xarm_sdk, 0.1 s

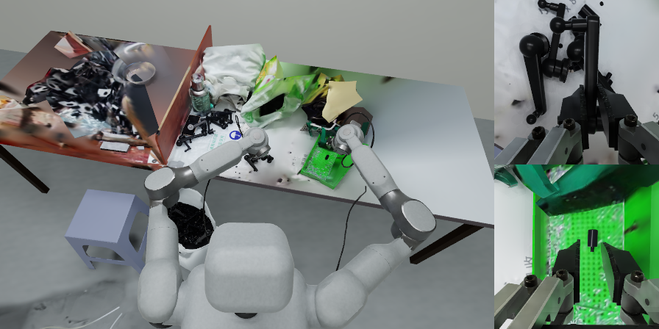R 703 -381 105, 45 -8 -89, -46 -87 -16, 21. L 672 -50 99, 44 -12 -89, 51 -78 36, 10. Camera -118 8 1173, 56 0 -83, 3 -100 2
right.set_servo_cartesian([702.5, -380.9, 105.3, -169.9, -25.6, -32.1])
right.set_gripper_position(174)
left.set_servo_cartesian([672.3, -50.0, 99.4, 158.0, -16.7, 39.9])
left.set_gripper_position(87)

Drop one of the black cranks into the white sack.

right.set_servo_cartesian([702.6, -380.7, 105.2, -169.9, -25.6, -32.1])
right.set_gripper_position(175)
left.set_servo_cartesian([670.3, -34.0, 99.4, 158.7, -16.6, 40.0])
left.set_gripper_position(0)
